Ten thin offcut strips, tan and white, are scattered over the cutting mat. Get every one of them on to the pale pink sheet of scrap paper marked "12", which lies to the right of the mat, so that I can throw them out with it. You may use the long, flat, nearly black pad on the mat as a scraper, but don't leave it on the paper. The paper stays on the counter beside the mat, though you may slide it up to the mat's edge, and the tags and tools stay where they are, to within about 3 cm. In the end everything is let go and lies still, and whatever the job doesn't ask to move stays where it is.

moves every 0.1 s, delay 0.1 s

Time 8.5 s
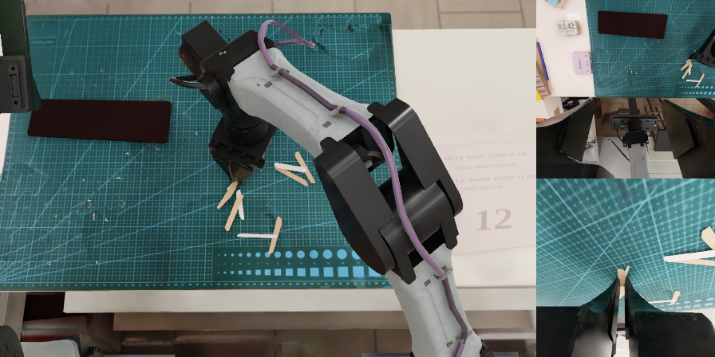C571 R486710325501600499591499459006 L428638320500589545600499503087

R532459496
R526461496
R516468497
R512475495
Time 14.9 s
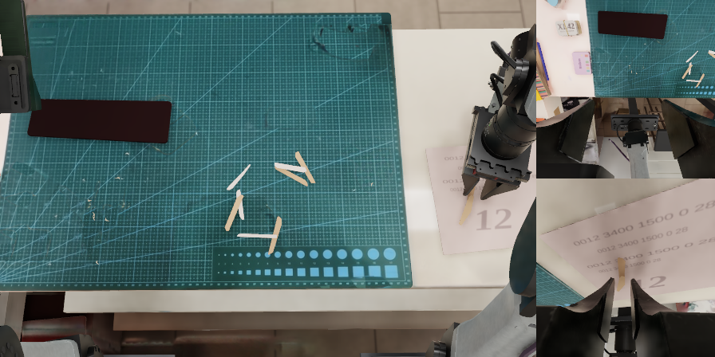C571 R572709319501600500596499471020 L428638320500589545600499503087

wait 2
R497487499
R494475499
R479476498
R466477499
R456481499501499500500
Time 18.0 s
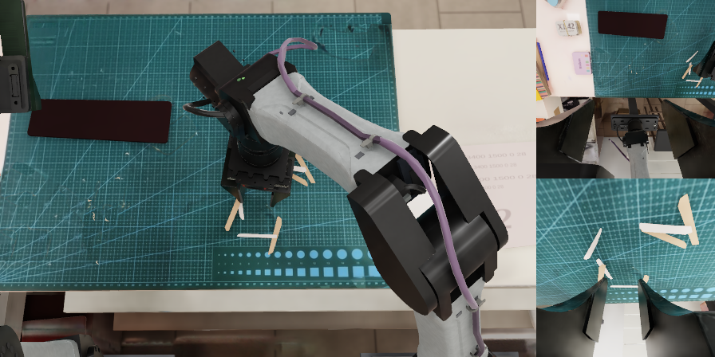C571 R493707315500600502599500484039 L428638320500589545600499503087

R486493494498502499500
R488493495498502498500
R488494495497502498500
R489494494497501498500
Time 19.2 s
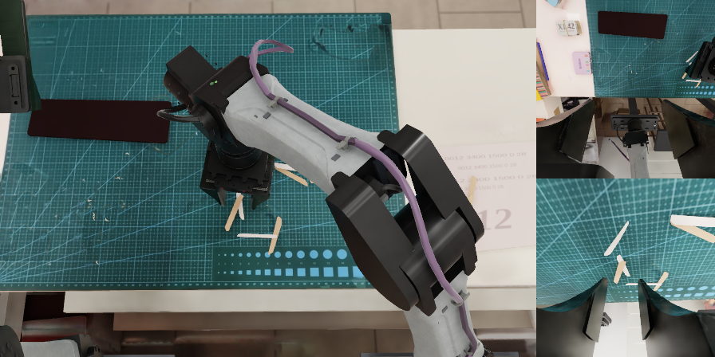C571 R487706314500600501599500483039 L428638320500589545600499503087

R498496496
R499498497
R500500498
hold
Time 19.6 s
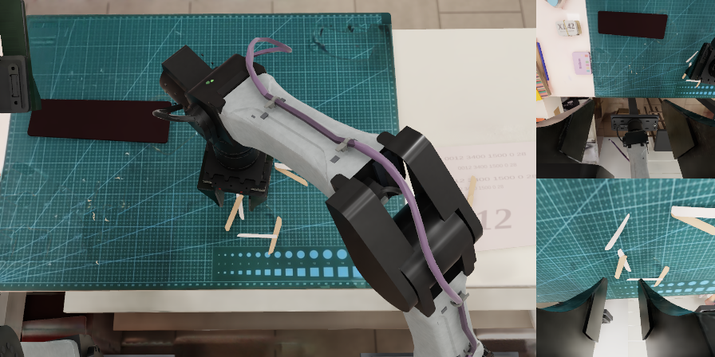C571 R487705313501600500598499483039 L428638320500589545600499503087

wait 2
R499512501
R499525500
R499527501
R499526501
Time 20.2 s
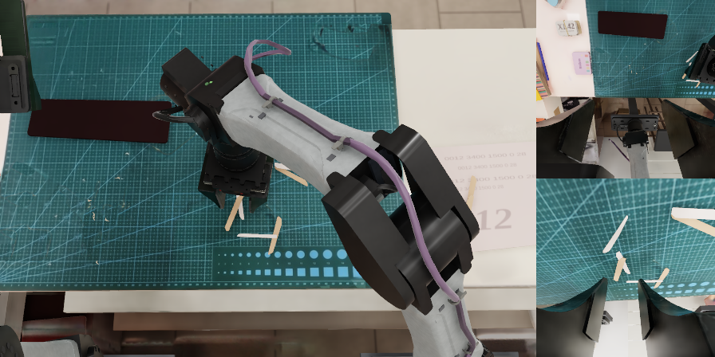C571 R487709313503600498598497483039 L428638320500589545600499503087

R498517503
R497510504503499502500
R497508503502499502500
R498507502
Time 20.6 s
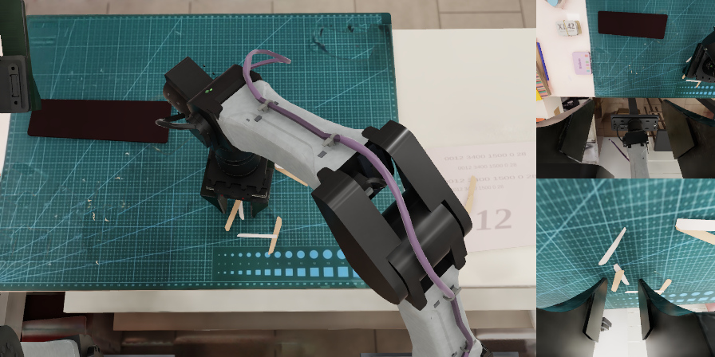C571 R487711313503600498598497483039 L428638320500589545600499503087

R498507502
R498507502
R499506501501499501494
R500505500501499501494
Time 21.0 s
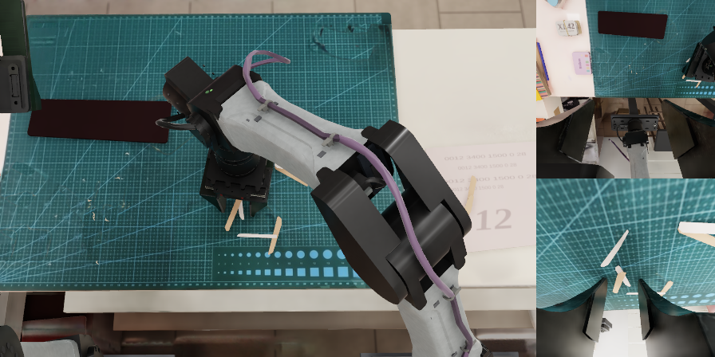C571 R486711313502600499598498483037 L428638320500589545600499503087

R501505500501499500488
R502505499500499499488
R502505499500500499488
R502505499500500499488
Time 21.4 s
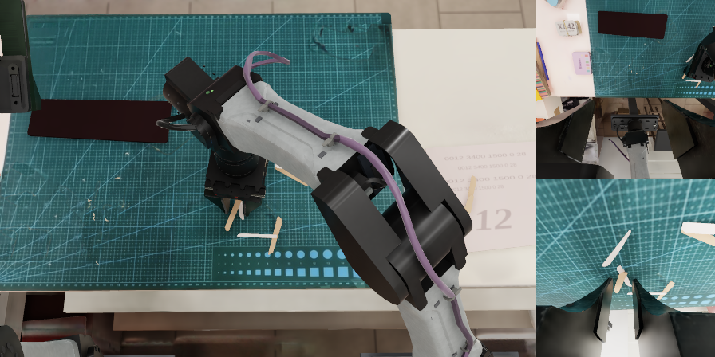C571 R486712313501600499599499483022 L428638320500589545600499503087

R501505499500500499488
R501505500500500500490
R501505500500500500493
R501505500500500500495
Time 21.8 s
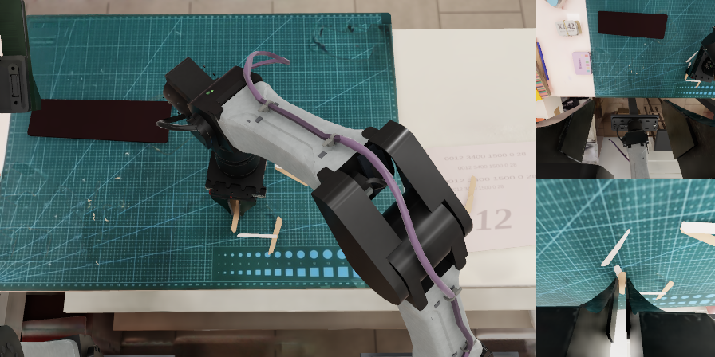C571 R486712313501600499599499484007 L428638320500589545600499503087

R501505500501500499495
R501505500501500499495
R501505500500501500495
R501489500500500500504
R501473500
R516464501
R532454502
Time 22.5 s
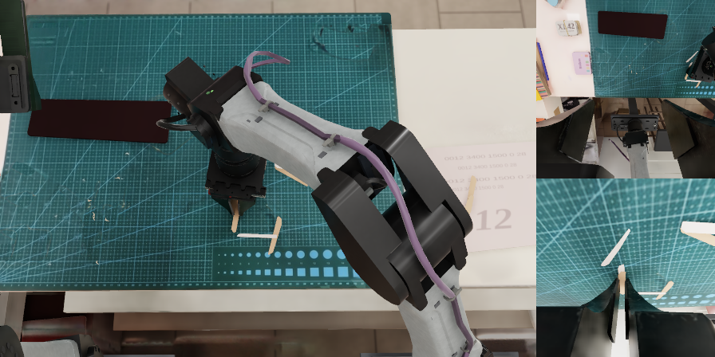C571 R486711313501600499599498484007 L428638320500589545600499503087

R530457501
R524463499
R515475495
R511483492
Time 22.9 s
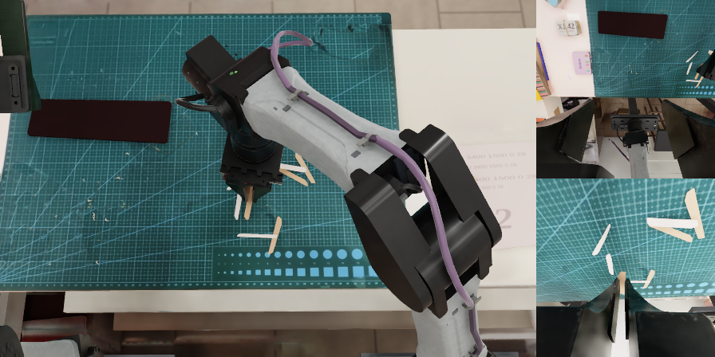C571 R492704315500600500598500482007 L428638320500589545600499503087

R510483492
R509483493
R507484494
R505487496
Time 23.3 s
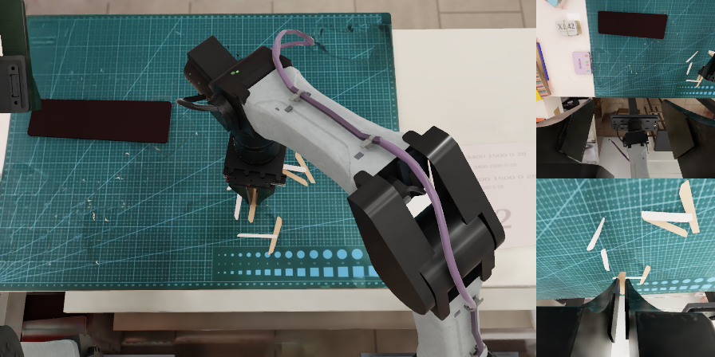C571 R493702314501600499599499484007 L428638320500589545600499503087

R503493498
R501498500
hold
R499500502
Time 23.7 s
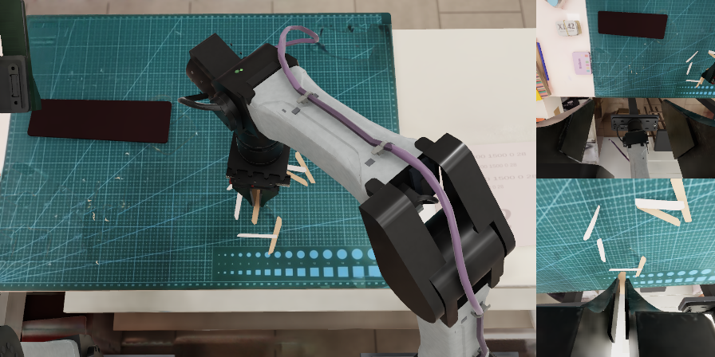C571 R494700313501600499599499484007 L428638320500589545600499503087

R499500503
R499500503
R499500503
R499500503
R499500503
R499500503
R498500502
R498500502
R499501502
R499501501
hold
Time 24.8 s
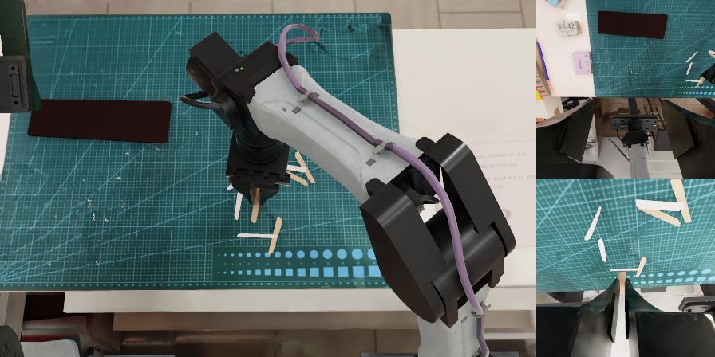C571 R494700313501600499599499484007 L428638320500589545600499503087

hold
R515502501
R530503501
R543504500
R533502498
R529500500504498502500
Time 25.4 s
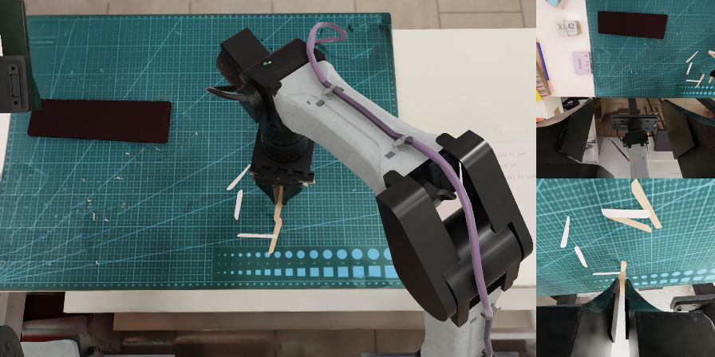C571 R506701314503600496598496481007 L428638320500589545600499503087

R531501501504497502500
R539503500503497501500
R531502502503498501500
R530503502504497501500
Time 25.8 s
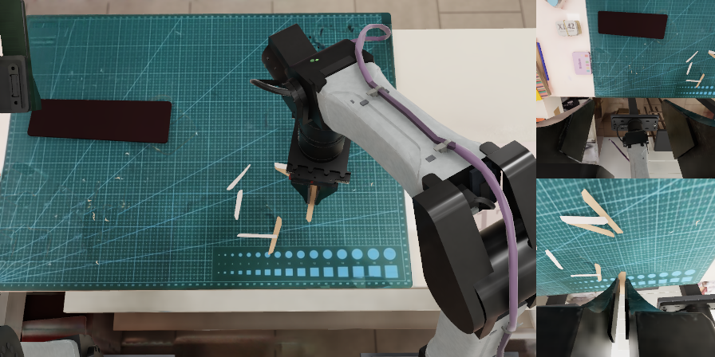C571 R516701314502600496598497480007 L428638320500589545600499503087

R533503501504497501500
R541504500503496501500
R532503502503497501500
R531503501503496501500
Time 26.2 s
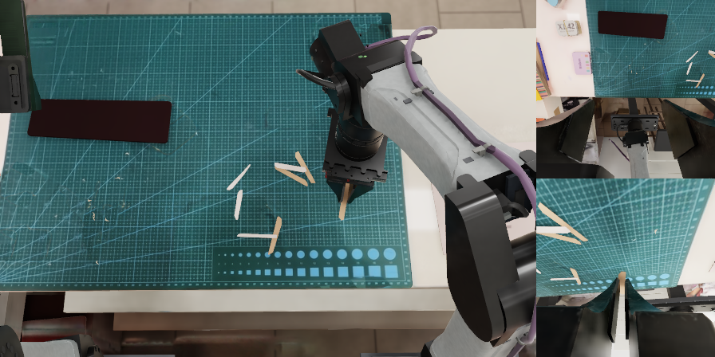C571 R528701315501600497598498479007 L428638320500589545600499503087

R533504500503496500500
R540505499503496500500
R532504500503497500500
R532504500504496500500
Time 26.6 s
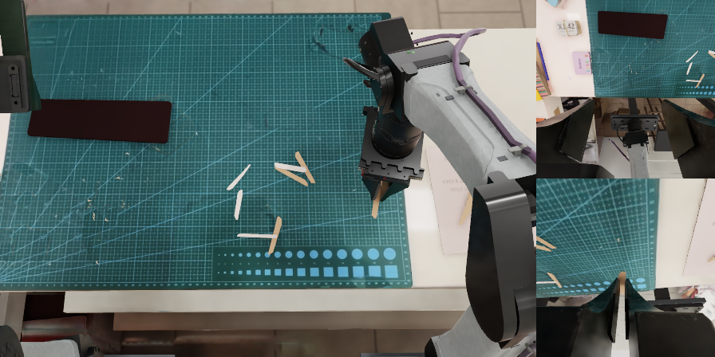C571 R539702315501600496598499479007 L428638320500589545600499503087

R534504500504496500500
R542504500503496500500
R532504501503497500500
R531504500503495500500
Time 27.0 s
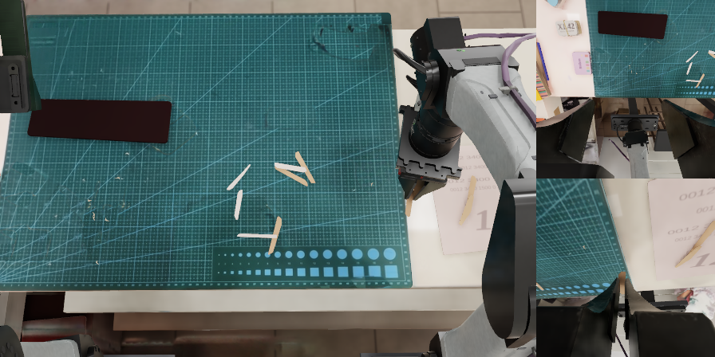C571 R551702316500600497598499479007 L428638320500589545600499503087

R533505499503495499500
R541506499502496499500
R532506499502497499500
R530507499502496499500
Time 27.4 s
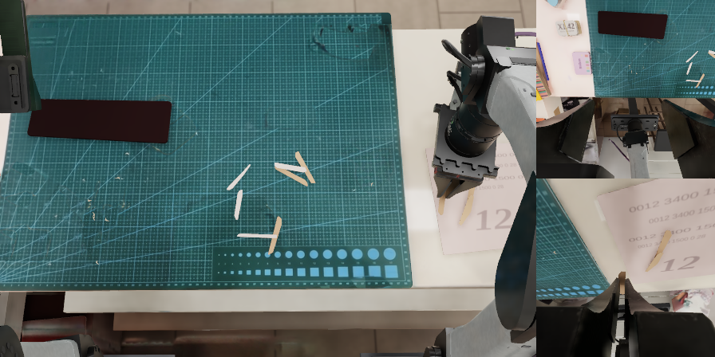C571 R562703316500600499598500479007 L428638320500589545600499503087

R528507501501495499500
R530507502501496499500
R528508503501497499500
R523507505501496499500
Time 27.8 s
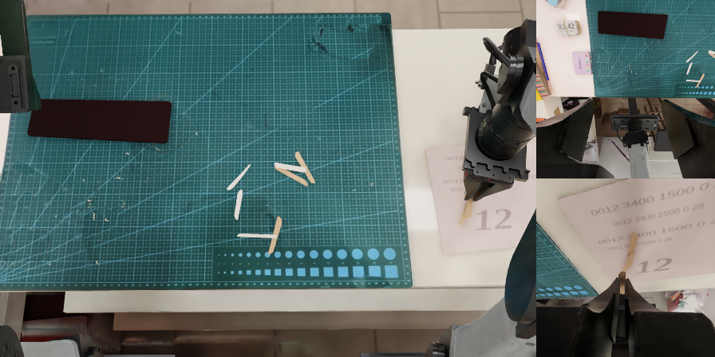C571 R571703315499600499598500480007 L428638320500589545600499503087

R516506506502496499500
R512509506502497499500
R509512506
R508515505
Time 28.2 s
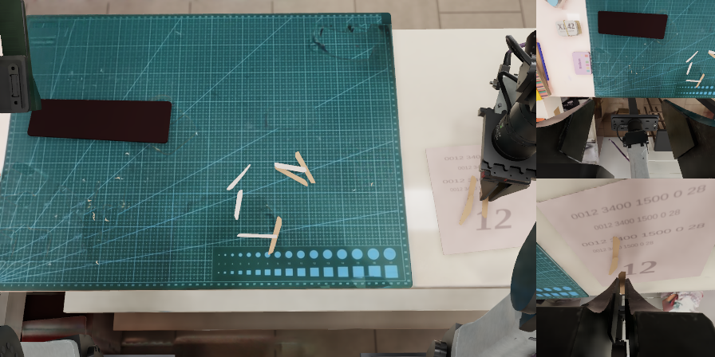C571 R574703316499600499598501482007 L428638320500589545600499503087

R507516505
R506516504
R506517502
R505516501
